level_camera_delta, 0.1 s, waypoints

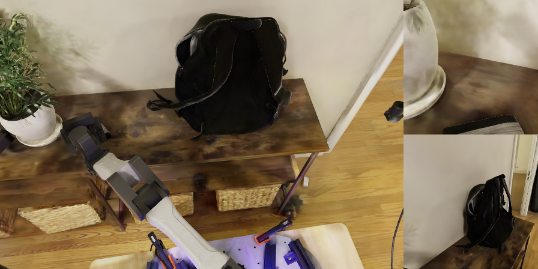R -409 953 611, -48 30 82, 87 6 49, 74. Camera 999, 1 84 54, 100 -1 0

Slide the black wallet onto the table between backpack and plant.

R500512488505488476499
